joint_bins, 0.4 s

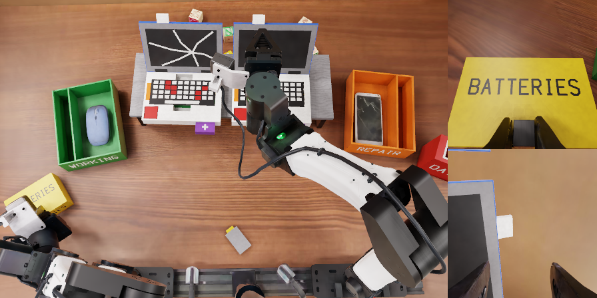R joints 37 99 57 35 39 -86, 457 -44 258, 99 -4 -11, 11 -1 99, 45. L joints 74 62 4 16 33 26, 155 459 57, 70 46 -55, 55 -84 -1, 18. Camera 24 27 902, 31 1 -95, -2 -100 -2

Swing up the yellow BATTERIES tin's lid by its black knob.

128 128 128 128 128 128 120 128 128 128 128 128 127 25
